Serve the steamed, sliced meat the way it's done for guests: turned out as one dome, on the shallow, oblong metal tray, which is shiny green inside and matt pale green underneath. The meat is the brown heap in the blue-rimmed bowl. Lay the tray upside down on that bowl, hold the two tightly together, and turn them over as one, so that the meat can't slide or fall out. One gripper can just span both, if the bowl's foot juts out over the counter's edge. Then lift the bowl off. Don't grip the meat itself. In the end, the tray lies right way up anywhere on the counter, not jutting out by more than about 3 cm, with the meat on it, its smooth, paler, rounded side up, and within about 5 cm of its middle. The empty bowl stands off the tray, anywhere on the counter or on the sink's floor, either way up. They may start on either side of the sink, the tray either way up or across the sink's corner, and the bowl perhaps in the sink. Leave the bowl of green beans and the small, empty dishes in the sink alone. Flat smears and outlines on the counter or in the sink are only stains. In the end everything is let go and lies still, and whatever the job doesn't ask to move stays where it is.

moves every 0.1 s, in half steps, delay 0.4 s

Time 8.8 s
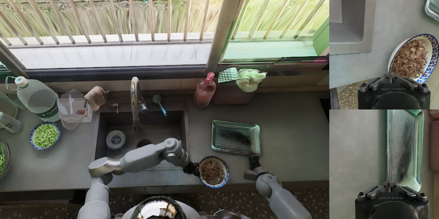C565 R621818327509570571508428569007e629708204 L543811292553581473585450518004e416765287

R524496450 L474490446
R524496450500504500494 L489506465
R526496442502506500494e461504437 L495524484
R524498450502506498494e460510443 L497526490
R522498451502506500494 L500520494
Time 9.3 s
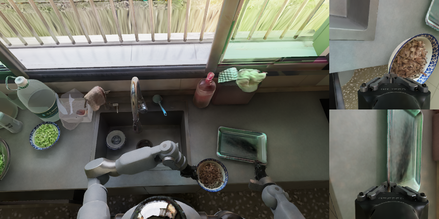C565 R628817312513570570512429569007e622706190 L538804284553580473585450518004e412765286

R524496446500506500494 L502518498
R526498450500506500494 L500516498
R526498450500506500494e457508453 L500508498
R528498442500506500494e448510446
R528498450502508500494
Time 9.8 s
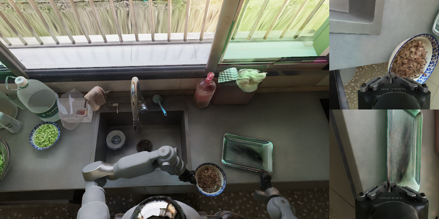C565 R634817299516570570516428568007e614706178 L537809282554580473584449517004e409766283

R528498452502506498494
R526498450500504498494
R526500450500506500494e459508465
R516500471e462522471
R516500477
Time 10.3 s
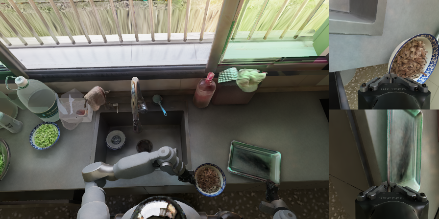C565 R639817286519570569519428567007e605706169 L537810282554580473584449517004e409766282

R514500479500502498494
R514502477
R509502481e475514484
R509502483500502500494e473520484
R511500487
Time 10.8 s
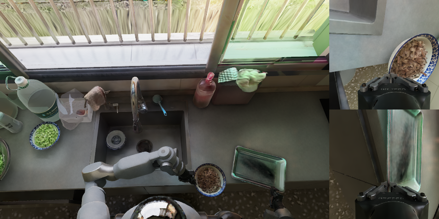C565 R644818277521570568521428567007e598707163 L537810282554580473584449517004e409766282

R509500491
R507500490
R505500490
R505500488500502500494e483512491
R505500492e481516491
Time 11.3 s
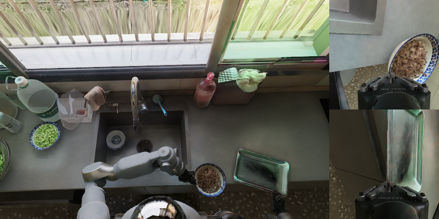C565 R646818273522570568521429567007e594709161 L537810282554580473584449517004e409766282

R504498496
hold
hold
hold
hold
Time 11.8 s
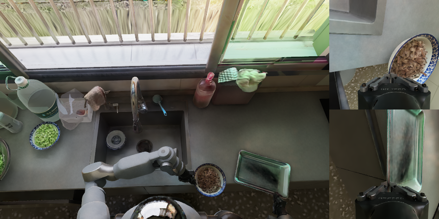C565 R646818271523570568522429567007e592710159 L537810282554580473584449517004e409766282

R500498502502500500530 L500500500500500500518
R500498502502500500530 L500500500500500500518
R500500502500500500524 L498500502500500500514
R500500500500500500508
R503502510514500495500 L483480509
R507504519531500490500 L469460516
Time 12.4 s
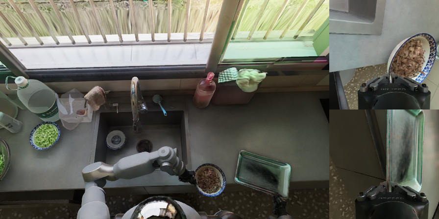C565 R647818271523570568522428566028e591711159 L538810282554580473584449517017e408766283

R507514517535500491500e464572493 L456454527504496498500
R509518515533502490500 L448458526506492494500
R507514511520502496500 L463474515506494496500
R505516510516502497500 L461480513509492493500
R509510519521500494500 L446482520511490489500
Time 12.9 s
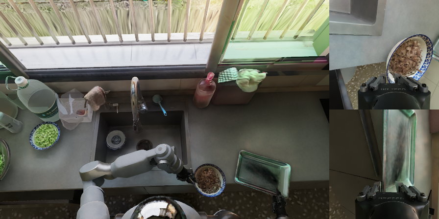C565 R648818275526555579516417553036e588718159 L533804284555579474584448518020e404764282

R505516518523500494500 L434482525511488489500
R506512506512500497500 L440478522513488487500e425488424
R502510498 L436478523513486487500e428486416
L438478519511486489500
L438480523513488489500
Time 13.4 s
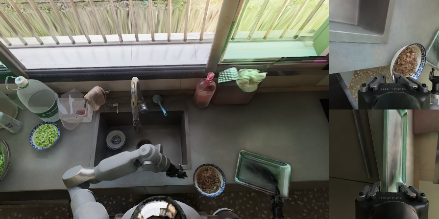C565 R650820280529536589510407534036e585731160 L520798290563576485577440521020e387759273

L438480523513488487500
L436482523511486489500e440448423
L436482521511486491500e445442426
L438480521513488489500
L442484520511488491500
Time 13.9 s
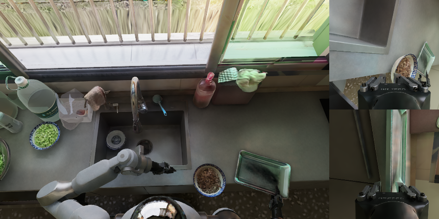C565 R650821279529535589511406533036e584734161 L504792297573569502567429522020e369750254

L461494511506492494500
L469494510504494496500
L469492512504494494500
L469494512506494496500
L473498508504496498500
